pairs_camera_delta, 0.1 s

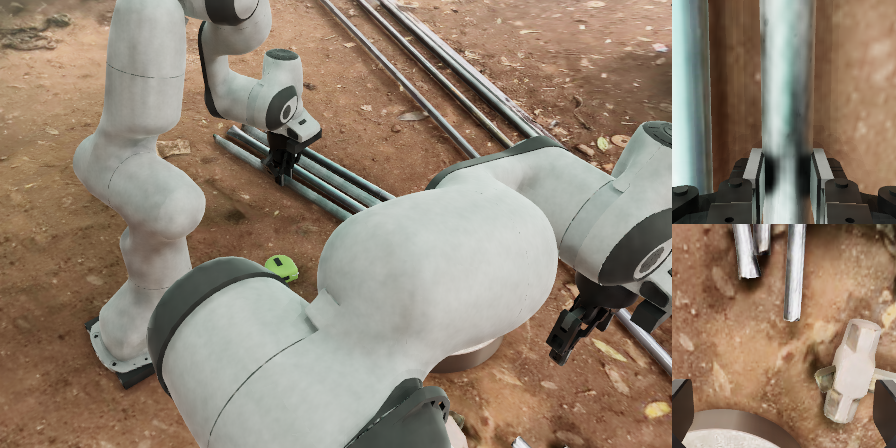R 324 155 834, -3 73 68, -78 40 -47, 85. L -127 -118 1526, -5 72 70, -64 51 -57, 21. Camera 986, 1 -74 -68

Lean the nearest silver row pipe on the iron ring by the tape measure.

L: position x=+3 y=-21 z=-35 rotation rx=-0.4 ry=+0.2 rz=-0.9 grip=-20
